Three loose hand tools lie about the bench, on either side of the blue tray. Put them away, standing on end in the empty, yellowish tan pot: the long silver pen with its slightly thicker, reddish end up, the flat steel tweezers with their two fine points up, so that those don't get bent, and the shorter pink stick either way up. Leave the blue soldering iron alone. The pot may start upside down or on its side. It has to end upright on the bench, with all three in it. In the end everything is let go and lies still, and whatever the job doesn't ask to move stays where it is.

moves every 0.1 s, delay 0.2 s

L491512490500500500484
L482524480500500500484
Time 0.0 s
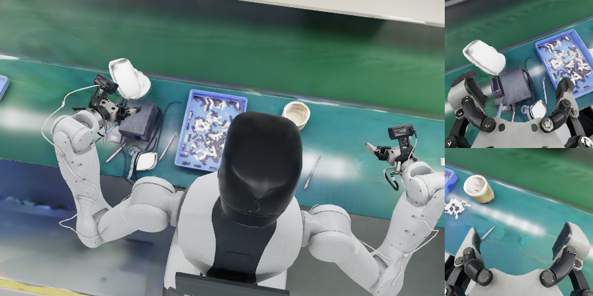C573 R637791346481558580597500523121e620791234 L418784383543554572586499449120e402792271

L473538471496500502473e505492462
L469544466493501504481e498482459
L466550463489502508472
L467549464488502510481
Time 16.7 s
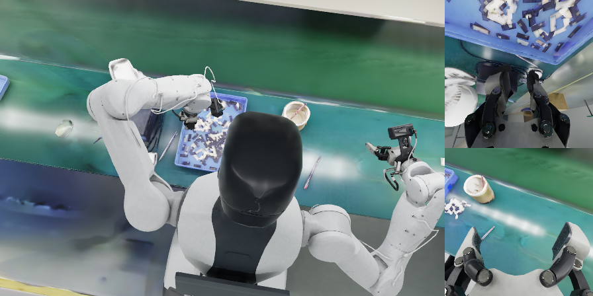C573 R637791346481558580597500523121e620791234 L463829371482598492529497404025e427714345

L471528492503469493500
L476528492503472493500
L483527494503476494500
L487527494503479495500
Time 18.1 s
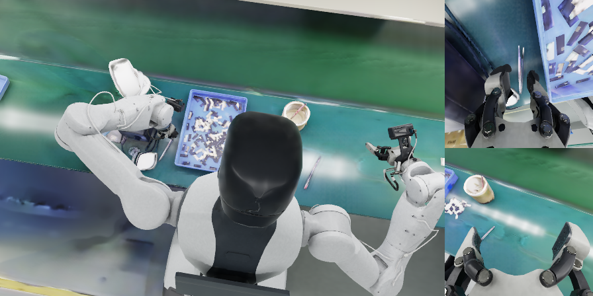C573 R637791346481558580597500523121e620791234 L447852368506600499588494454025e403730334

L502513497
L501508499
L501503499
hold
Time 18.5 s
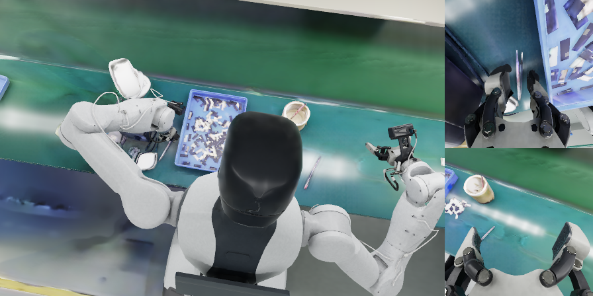C573 R637791346481558580597500523121e620791234 L447857367506600499589494454025e404732336

hold
L501500500499501500500
L501501500
L501502500
L501503499
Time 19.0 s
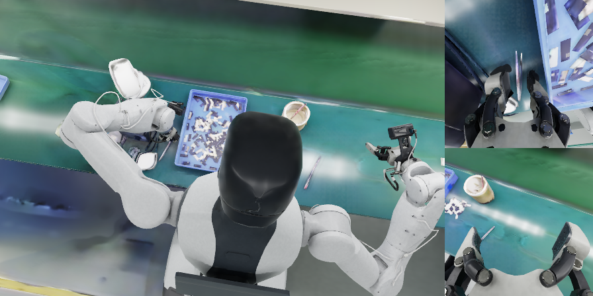C573 R637791346481558580597500523121e620791234 L447857367506600498588494454025e404733337

L500503500
L500502500e507496505
L500502500e508495506
L499502501
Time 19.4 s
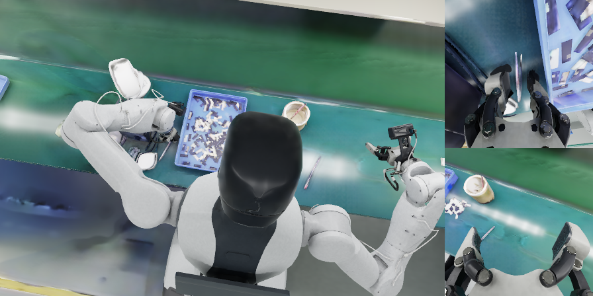C573 R637791346481558580597500523121e620791234 L448859366506600498588493454025e405733337

L499503501
L500503500
L500500500
hold
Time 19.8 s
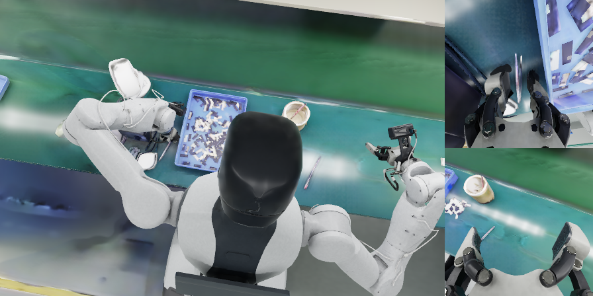C573 R637791346481558580597500523121e620791234 L447859367506600498588494454025e407732338

L500499500
hold
L499500500500500500475
L499500500500500500475
L499500500500500500487
L499500500500500500493
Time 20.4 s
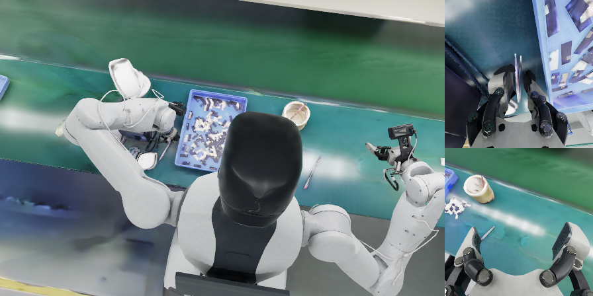C573 R637791346481558580597500523121e620791234 L448859367506600498588494454011e407732338

hold
hold
hold
hold
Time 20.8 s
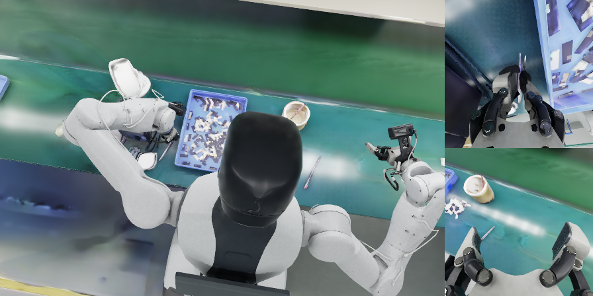C573 R637791346481558580597500523121e620791234 L447859367506600498588494454000e407732338

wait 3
L500499499503500501500
L499497498506501501500
L499498496507501501528
L499499497507500501528
L500500497504500500521
L500500498501500500505
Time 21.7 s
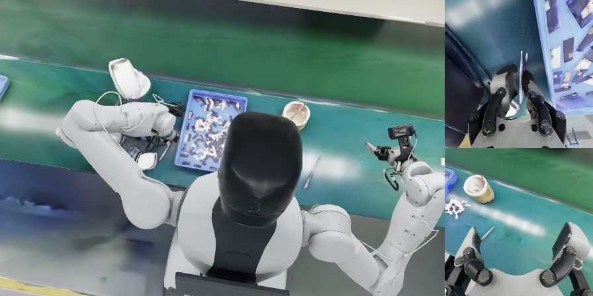C573 R637791346481558580597500523121e620791234 L447858367504600507588499453015e405731336

hold
hold
hold
hold
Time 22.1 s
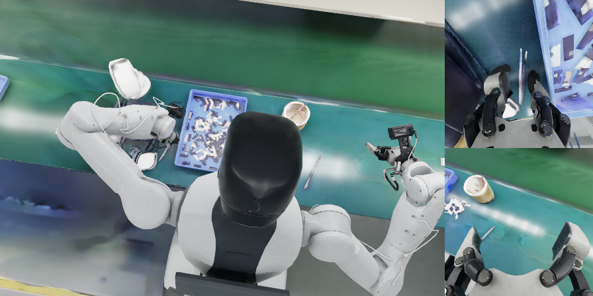C573 R637791346481558580597500523121e620791234 L447858366504600509588501453028e404731336

L501501500
L501502500500501500500
L501503500
L500503501
L500502500
L501502500
hold
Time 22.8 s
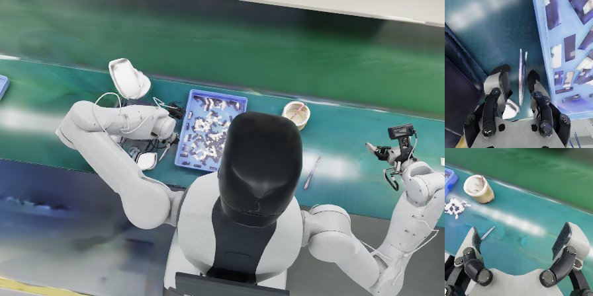C573 R637791346481558580597500523121e620791234 L446859366504600509588501452028e404731336

Le504498503
Le504498503
hold
hold
hold
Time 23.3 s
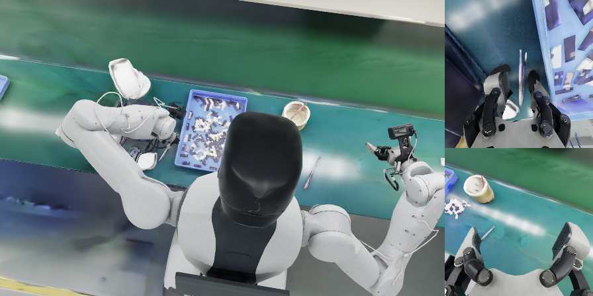C573 R637791346481558580597500523121e620791234 L447859366504600509588501452028e405731337

L500501500501500502500
L500502500502500503500
hold
hold
L501502500
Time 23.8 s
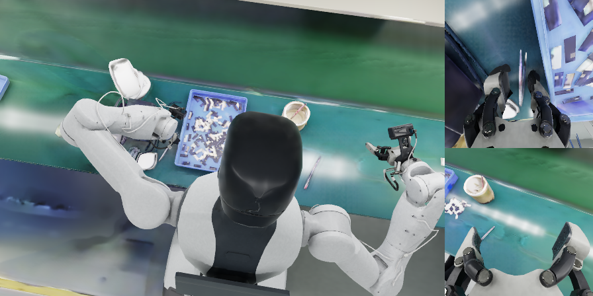C573 R637791346481558580597500523121e620791234 L447859366501599510588504452028e406730337

L501502500
L500502500
L500502500
L500502500
L500502500
L500503500
L500503500499501499500
L500503500499501499472
L500503500500500499473
L500501499500500500485
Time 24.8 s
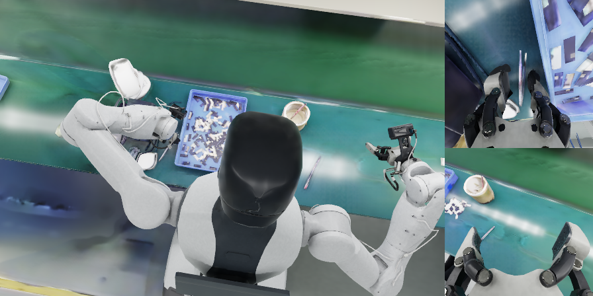C573 R637791346481558580597500523121e620791234 L447859366502600510588503452022e406730338

L500500499500500500492
L500499499500500500492
L500499499500500500492
L499500500
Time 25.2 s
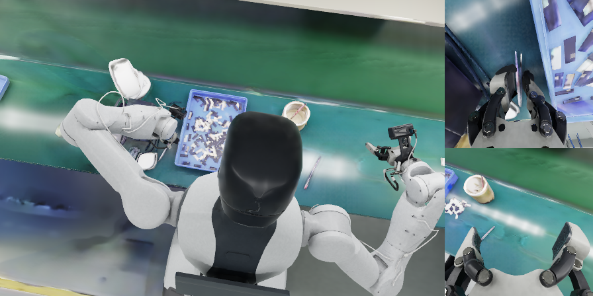C573 R637791346481558580597500523121e620791234 L447859366502600510587503452009e406730337

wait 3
L501487502501500499492
L502474505502501499492
L513459514505503497492
L522452521508505495492
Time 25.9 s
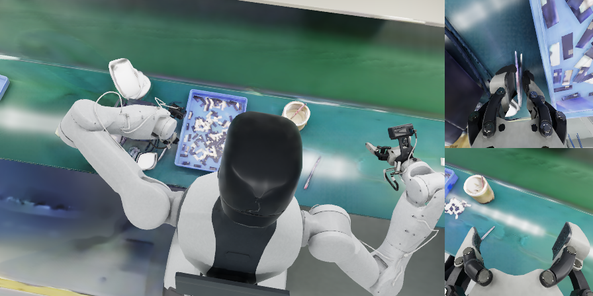C573 R637791346481558580597500523121e620791234 L447858366502599510587503452009e405729336

L533451522511507492492
L540453519512508491492
L546457515512509491492
L550461513512509491492
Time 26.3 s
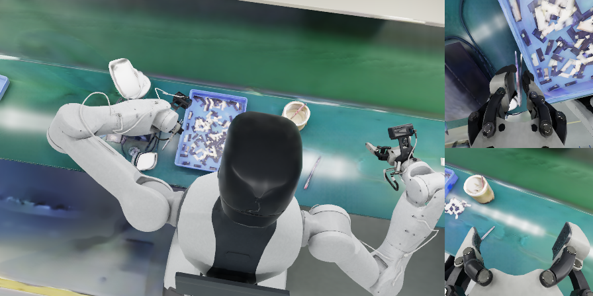C573 R637791346481558580597500523121e620791234 L454840373509598519584503446009e401722330

L553465509512509490492e501500501
L555468506512510489492e503502504
L557473503512510488492
L558475502512510489492
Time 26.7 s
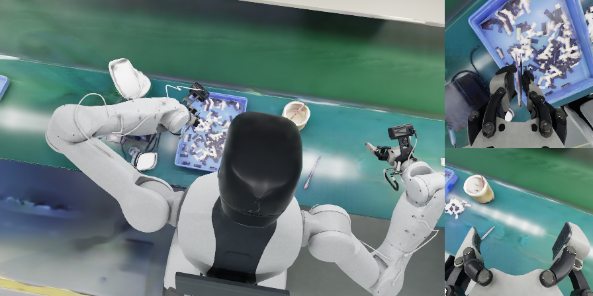C573 R637791346481558580597500523121e620791234 L477822379528589536576502435009e401719329

L559478499511510488492
L560480499510510487492
L560483497510511487492
L560484497510511487492
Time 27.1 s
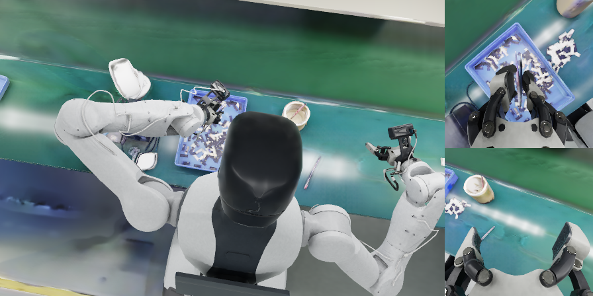C573 R637791346481558580597500523121e620791234 L501812381549575545567501426009e406720334

L560488496509510486492
L560489496509510486492
L554493495508510486492
L550494495507510486492e526522518
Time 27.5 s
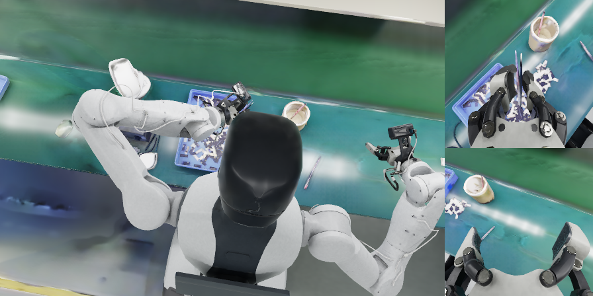C573 R637791346481558580597500523121e620791234 L523805381567558547557501418009e414723342

L543499495506509487492
L538500496506508487492
L526505497504507489492
L517508497503507490492e522508508
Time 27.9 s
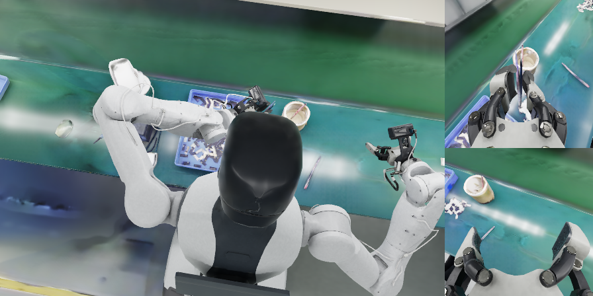C573 R637791346481558580597500523121e620791234 L546801379585534541543501410009e426732350

L508506499502503495492e516499505
L502505500
hold
hold
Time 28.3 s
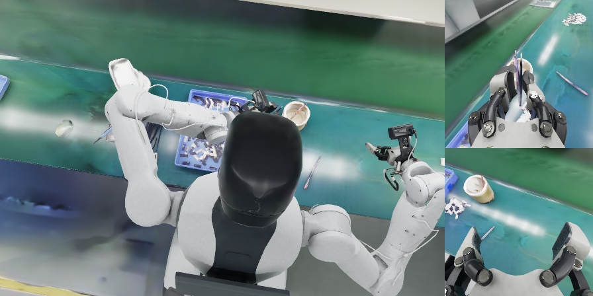C573 R637791346481558580597500523121e620791234 L552803378590523536537500407009e433736352

hold
L516500503
L531499507
L543498509
L547500511499501499492e549498506
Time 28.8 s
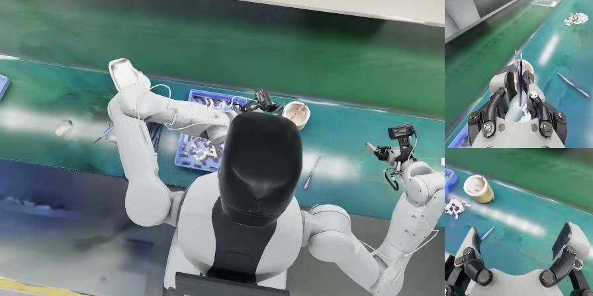C573 R637791346481558580597500523121e620791234 L554803379590524537538500407009e434736353

L549505511e553499503
L548508512
L536523509
L526535506
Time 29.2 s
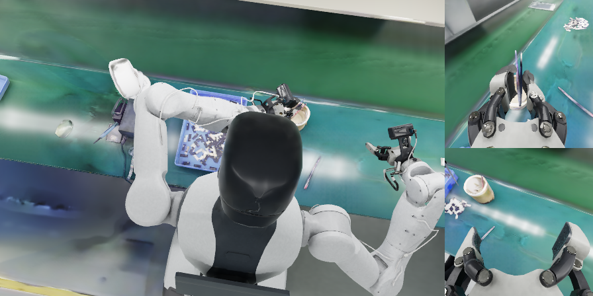C573 R637791346481558580597500523121e620791234 L575804384591523535537499407009e454738355

L513542502e531521494
L505540500e527516493
L501534500
L500529500
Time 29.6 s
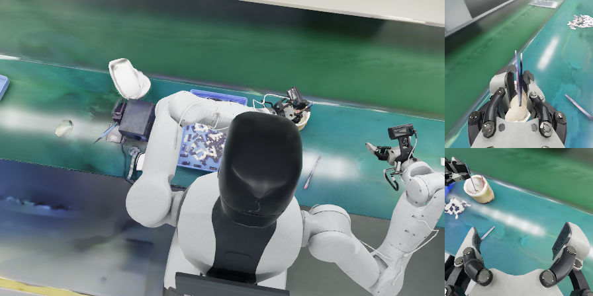C573 R637791346481558580597500523121e620791234 L584817386591523535537499407009e468747353

L500522499
L500518498
L500510499
L500504499
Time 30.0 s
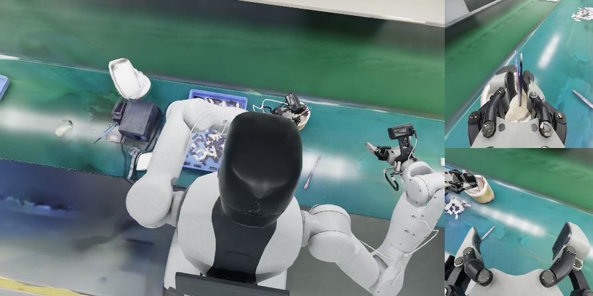C573 R637791346481558580597500523121e620791234 L584827386591523536537499407009e475751351

L500500499500500500518
L501500499500500500518
L501500499500500500514
hold
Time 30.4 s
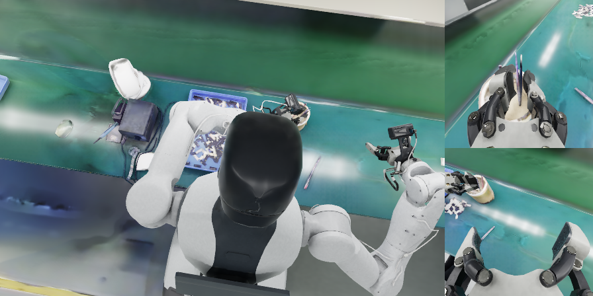C573 R637791346481558580597500523121e620791234 L584829386591523535537499407012e477751350

hold
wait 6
R496502518497493499488 L487492496
R492504535494486498488 L474484493
R484509538490477495482 L458478496
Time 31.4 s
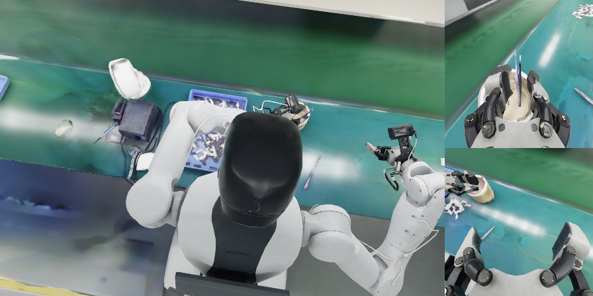C573 R637791348480558579597500525119e622788236 L584828385591523535536499407026e476750350

R478516533486471493488e549424539 L450476496e471460508
R477522520486470491482e539417539 L444480501e470462505
R478527508486470489487 L443483504
R476531497486470488482 L441487510500500501514
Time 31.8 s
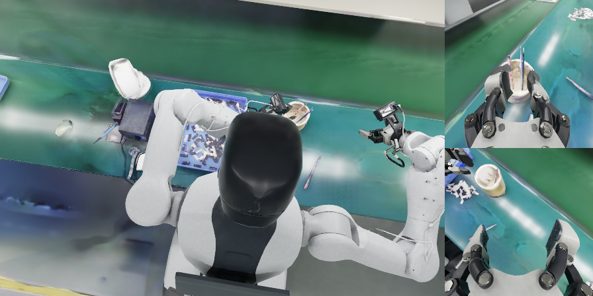C573 R628794361459569559582499557097e638767249 L567820383591523535536499407026e466738353

R476531491488470486488 L442489512500500500514
R474533485490469485482 L445493515500499500536
R473533481491469485487 L448496516500499501529
R475532475492468484482e476445545 L455497515500499501540
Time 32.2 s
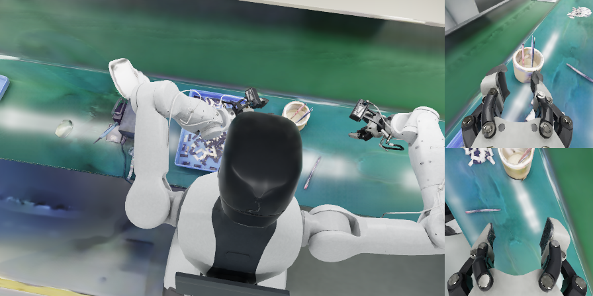C573 R617805361453584528548498587075e642736267 L544815386591523534536499407043e453728354

R475533472494467482487e482474535 L459499515500499500530e471498496
R471535470496468484482 L466500513500500500540e474501497
R469532471499468486488 L470501515500499500533
R469532470501468486482 L484501509500499500520
